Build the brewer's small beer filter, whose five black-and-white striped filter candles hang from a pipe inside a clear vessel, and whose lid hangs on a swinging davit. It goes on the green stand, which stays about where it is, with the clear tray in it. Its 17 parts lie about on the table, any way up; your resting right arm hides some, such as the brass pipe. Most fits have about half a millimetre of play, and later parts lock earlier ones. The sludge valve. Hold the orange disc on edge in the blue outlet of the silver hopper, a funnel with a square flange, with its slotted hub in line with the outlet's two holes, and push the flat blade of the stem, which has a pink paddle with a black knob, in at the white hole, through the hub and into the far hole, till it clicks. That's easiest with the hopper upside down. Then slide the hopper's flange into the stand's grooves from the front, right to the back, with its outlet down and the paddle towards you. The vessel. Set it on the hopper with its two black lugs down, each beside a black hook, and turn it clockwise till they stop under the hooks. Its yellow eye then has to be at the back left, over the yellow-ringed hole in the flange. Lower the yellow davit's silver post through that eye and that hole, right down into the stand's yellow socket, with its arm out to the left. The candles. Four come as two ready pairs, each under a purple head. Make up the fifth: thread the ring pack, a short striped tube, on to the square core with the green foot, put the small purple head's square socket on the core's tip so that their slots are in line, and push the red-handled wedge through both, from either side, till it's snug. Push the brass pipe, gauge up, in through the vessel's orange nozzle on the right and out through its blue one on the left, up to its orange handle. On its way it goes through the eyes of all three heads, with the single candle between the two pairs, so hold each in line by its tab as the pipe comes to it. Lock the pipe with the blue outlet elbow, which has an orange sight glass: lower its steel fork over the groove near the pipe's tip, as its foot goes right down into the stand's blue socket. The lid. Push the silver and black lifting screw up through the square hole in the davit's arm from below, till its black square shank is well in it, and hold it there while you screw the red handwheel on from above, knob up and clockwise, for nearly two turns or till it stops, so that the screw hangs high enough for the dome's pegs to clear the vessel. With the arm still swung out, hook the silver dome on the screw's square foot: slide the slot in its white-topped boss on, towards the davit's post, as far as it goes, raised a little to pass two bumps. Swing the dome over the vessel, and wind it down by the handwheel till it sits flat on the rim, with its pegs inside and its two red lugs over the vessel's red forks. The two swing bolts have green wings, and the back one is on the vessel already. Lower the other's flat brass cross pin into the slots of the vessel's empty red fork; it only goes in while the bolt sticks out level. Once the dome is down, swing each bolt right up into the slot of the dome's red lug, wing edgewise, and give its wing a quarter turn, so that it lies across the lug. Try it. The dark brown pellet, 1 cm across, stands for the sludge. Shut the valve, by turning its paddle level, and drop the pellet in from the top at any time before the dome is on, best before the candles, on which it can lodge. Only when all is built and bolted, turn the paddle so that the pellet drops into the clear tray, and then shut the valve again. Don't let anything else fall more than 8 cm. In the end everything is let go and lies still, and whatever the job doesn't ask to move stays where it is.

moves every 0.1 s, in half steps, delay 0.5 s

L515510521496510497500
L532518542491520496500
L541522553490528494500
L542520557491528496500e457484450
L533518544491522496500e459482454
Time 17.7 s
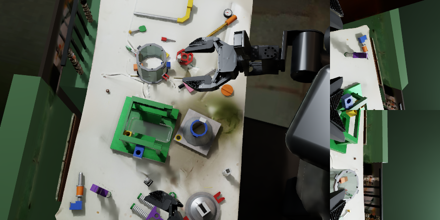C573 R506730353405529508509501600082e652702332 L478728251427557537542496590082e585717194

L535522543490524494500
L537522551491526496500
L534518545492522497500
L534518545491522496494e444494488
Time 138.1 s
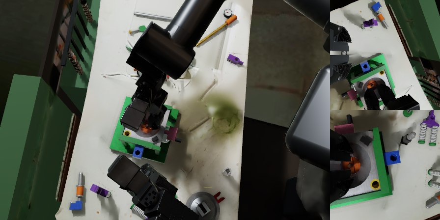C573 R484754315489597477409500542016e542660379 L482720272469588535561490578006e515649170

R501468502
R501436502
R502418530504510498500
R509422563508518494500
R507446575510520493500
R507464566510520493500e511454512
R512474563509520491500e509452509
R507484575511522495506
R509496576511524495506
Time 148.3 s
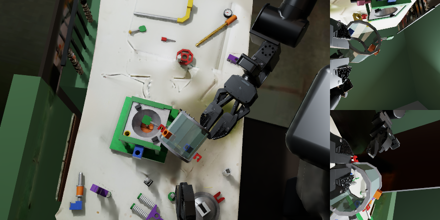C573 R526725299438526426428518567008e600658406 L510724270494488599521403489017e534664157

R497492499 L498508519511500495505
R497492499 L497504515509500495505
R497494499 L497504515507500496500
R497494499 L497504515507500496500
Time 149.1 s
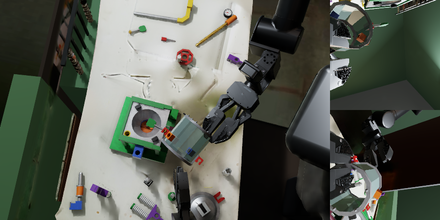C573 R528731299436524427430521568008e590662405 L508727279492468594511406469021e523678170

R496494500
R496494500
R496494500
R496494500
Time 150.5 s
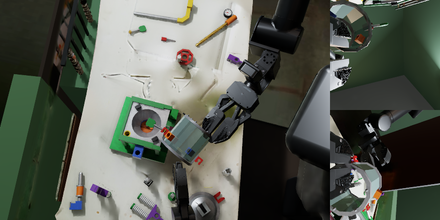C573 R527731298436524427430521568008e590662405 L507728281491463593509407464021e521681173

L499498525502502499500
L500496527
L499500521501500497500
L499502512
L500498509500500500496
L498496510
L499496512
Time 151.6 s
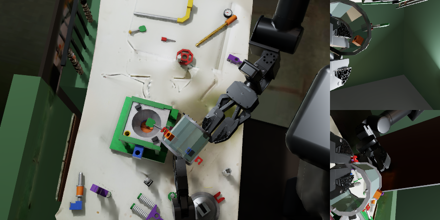C573 R527730299436523427430521568008e590662405 L507727287491463592507407463020e520683177

hold
hold
hold
L499500498500500500482
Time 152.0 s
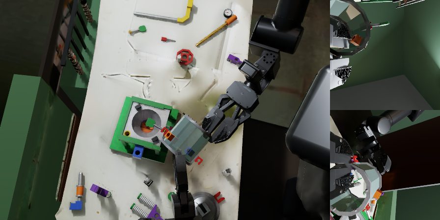C573 R527730299436523427430521568008e590662405 L507726290492462592507407463018e519683177

L499500498500500500482
L499500498500500500488
L499500498500500500491
L499502498500500500491
L499502498500500500491
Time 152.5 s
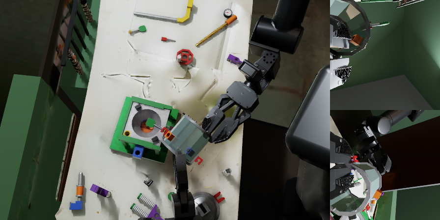C573 R527730298436523427430521568008e590662405 L507726290492462592507407463018e519683177

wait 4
R500500500500500500514
R500500500500500500514
R500500500500500500512
R500502500500500500505 L503496501
hold
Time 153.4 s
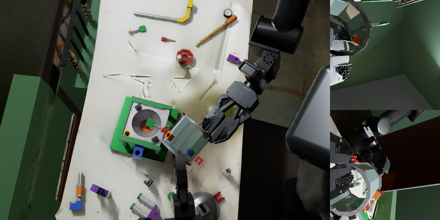C573 R527730298436523427430521568008e590662405 L507726290492462592507408463009e519683177

hold
R503504501
R503504501
R501504502
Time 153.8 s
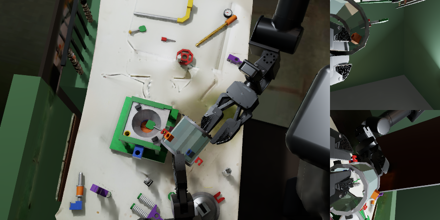C573 R527730298436523427430521568020e590662405 L507726290492463592507407463008e519683177

R501506502
R501504502
R501504502
R501504502
R501504502
R501504502
R501504502
R501504502
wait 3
R508498512 L492502493
R517496520 L486506487
R525490528 L497498468494504510492
R529486530 L513490455488506517492
R510498537492504493500 L523482443485506523492
R492510538484508486500 L531476442483508529492
R489512528489506492500 L516482461489504519492
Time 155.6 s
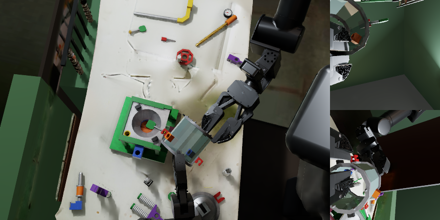C573 R528730300436523427430521568020e593662405 L507726289492462592507407463008e519682176

R483522520487504488500 L516482461489504519492
R469530523478508480500 L530480449484510526492
R479522515486506487500 L516486461488504517492
R479522515486504487500 L512484467489504519492
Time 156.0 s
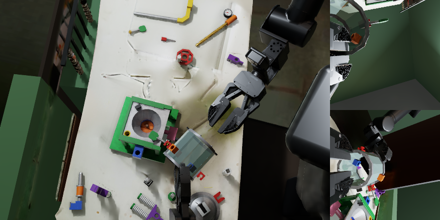C573 R531729307436522427432526568020e603659406 L510724279501470596519406471008e523675169

R464528523478508482500 L526482458485510528492
R458534528477510480500 L518480460482508531492
R462536526476510479500 L512480471482508531492
R464528523479508481500 L508484485482508531492
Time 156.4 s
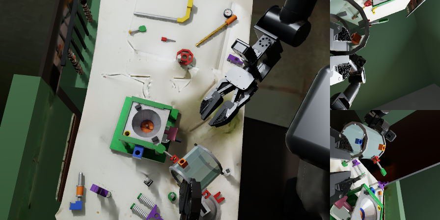C573 R527733312434521428439541568020e597661405 L515721270510481598532408478008e531666159

R471524517481506485500 L502488495482508531492
R484512508489504492500 L497490508483510533492
R496504500 L492492515483510533492
L491494522482510531492
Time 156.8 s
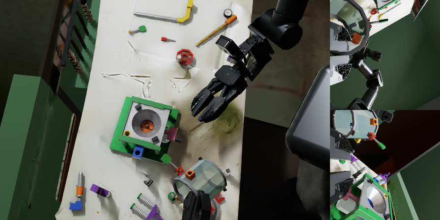C573 R521739316432519429449557564020e591664405 L519719263517493598546412486008e540659153

L490496525482510531492
L489494528483510533492
L490496530482510531492
L490496534481508532492
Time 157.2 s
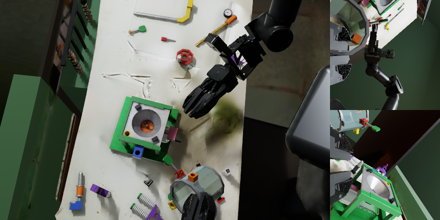C573 R515744320431518430459570559020e586666403 L521717262524514596566425494008e548655149

L490496537481504532492
L489494544480498531492
L487494549478492527492
L486492556480486522492
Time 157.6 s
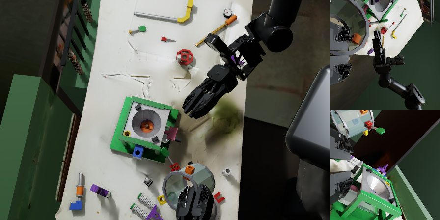C573 R515744320431517430459570558020e586666403 L519717267525533591581442498008e547654150

L485494559482480518492
L485494564485478514492
L483496567486480512492
L486496556491486509492e430522551
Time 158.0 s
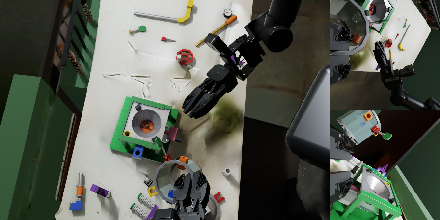C573 R514744320431518430459570558020e586666403 L516718275514552584592462508008e542653151

L484496557493488508492e434530556
L475500565492486506492
L475498571492486506492
L482498545496492505492
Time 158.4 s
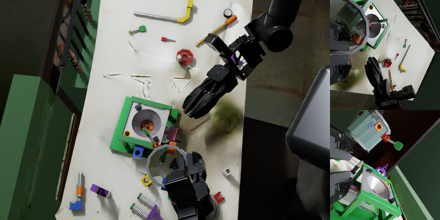C573 R514744320431518430459570558020e586666403 L511718286493564576593477528008e529653158

L483498547496494502492
L468500557494488505492
L468496570495488507492
L483498547497494504492
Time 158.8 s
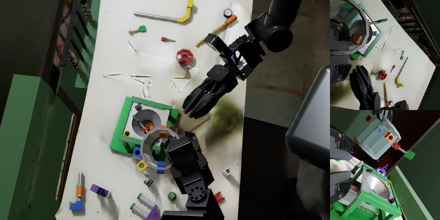C573 R514744320431517430459570558020e586666403 L506718298480568570591485540008e514656171

L482498545496494502492
L473502548493490504492
L477498552496492505492e480518566
L482500540497494504492e486518552
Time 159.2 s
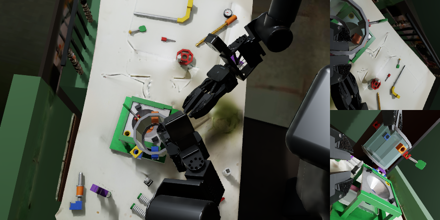C573 R514744320431517430459570558020e586666403 L501718309473570565588490547008e505658185

L490502530498496501492
L494510519
L495516512498498501492
L496520506
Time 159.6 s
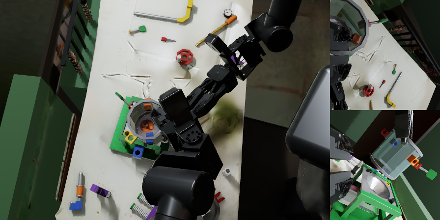C573 R514744320431517430459570558020e586666403 L497718317468572562585494552008e499658196

L498516505
L496514506
L496512506500498500492
L498514505
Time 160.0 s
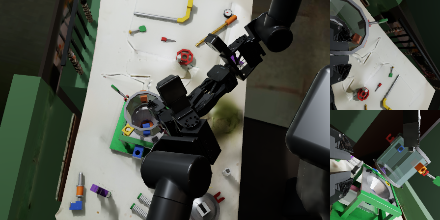C573 R514744320431517430459570558020e586666403 L494719323464572559584497554008e497661204

L498514505
L500508504
hold
hold
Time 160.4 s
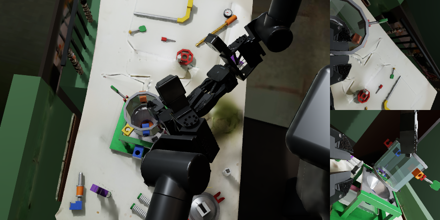C573 R514744320431517430459570558020e586666403 L493722324464572559584497555008e497662205

hold
L500508500497498504492
L499512498496498506492
L504514500498500505492
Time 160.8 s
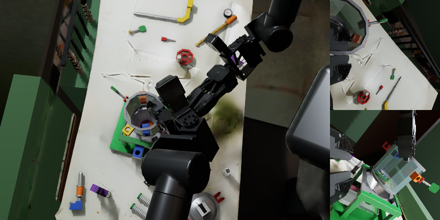C573 R514744320431517430459570558020e586666403 L493724325463572558583497555008e497663206

L503512501
L504514500
L503508501
L500508500
L498508501
L500508500
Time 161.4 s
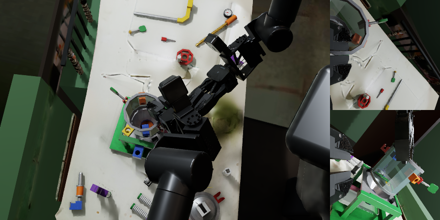C573 R514744320431517430459570558020e586666403 L493725325460572557583501556008e497664207

hold
hold
hold
hold
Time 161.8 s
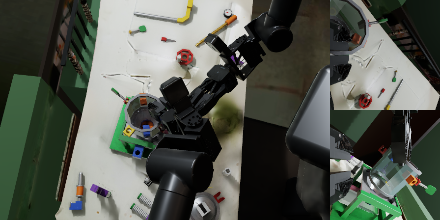C573 R514744320431517430459570558020e586666403 L493728325460572557583501556008e497665207

hold
L500504500
L500506500
L500508500
L500506500
L500506500
L500506500
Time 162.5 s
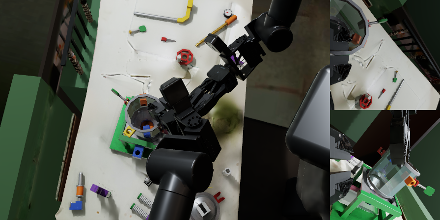C573 R514744320431517430459570558020e586666403 L493728325460572557583501556008e498666207

L500508500
L500506500
L502504499
L502504499
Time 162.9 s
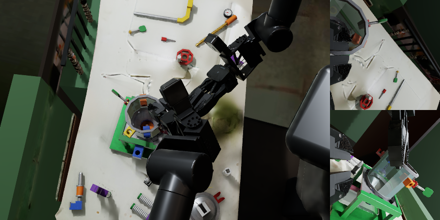C573 R514744320431517430459570558020e586666403 L493730325460572557583501556008e498667207

L502504499
hold
hold
hold
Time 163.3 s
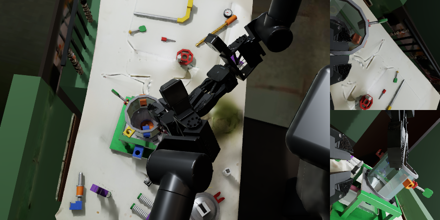C573 R514744320431517430459570558020e586666403 L493730325460572557583501556008e498667207

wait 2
L501502497500506500492
L503502496500512500492
L504502494500514500492
L500500500500500500492
L500500500500500500492
hold
L501498497
L501498497
hold
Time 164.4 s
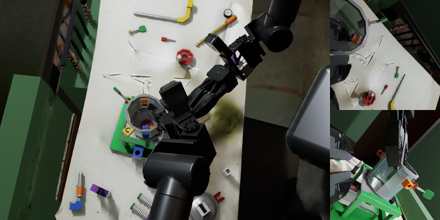C573 R514744320431517430459570558020e586666403 L494730325464571560586501551008e498666206

hold
hold
hold
hold
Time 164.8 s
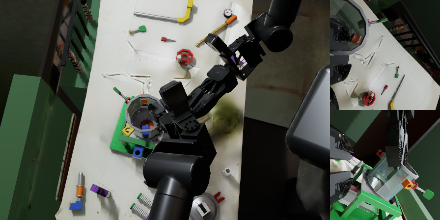C573 R514744320431517430459570558020e586666403 L494730325464571560586501551008e498666206

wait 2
L501498497500506500492
L502498495502510499492
L502500495502512499492
L502500495501512502492
L502500495501512502492
L502500495500512500492
L500500496500510500492
L500500496500510500492
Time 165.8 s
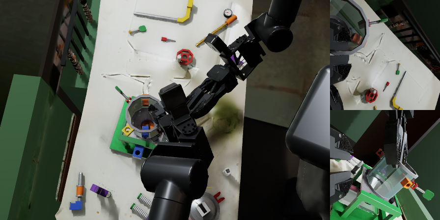C573 R514744320431517430459570558020e586666403 L495730324468571562589500546008e498665204

L500500496500510500492
L498500496500510500492
L498500496501508502492
L498500496501508502492
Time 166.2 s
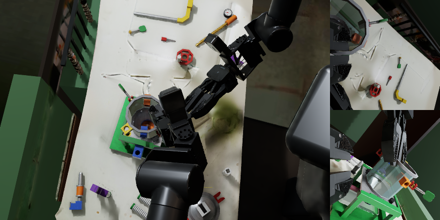C573 R514744320431517430459570558020e586666403 L495730323473571565592500538008e498663201

L498500496500506500492
L496500497500504500492
L497500499500506500492
L497500499
